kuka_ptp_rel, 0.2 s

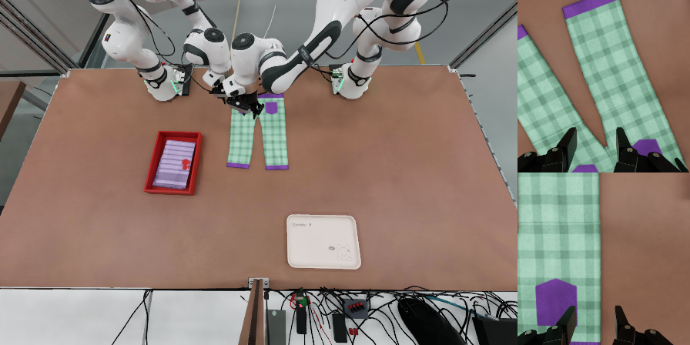R joints 70 -1 1 -155 0 155 71, 130 -141 85, 0 0 -100, 1 -100 0, 46. L joints -30 25 -39 -110 21 128 -54, 267 -31 162, 2 -1 -100, -42 -91 0, 46. Camera 825 23 939, -33 -1 -94, 0 100 -2

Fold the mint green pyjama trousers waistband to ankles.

R: GRIP(45.9)
L: PTP_REL {A1 -3.08, A2 4.90, A3 2.82, A4 6.59, A5 0.66, A6 -1.40, A7 -3.95}
L: GRIP(45.6)
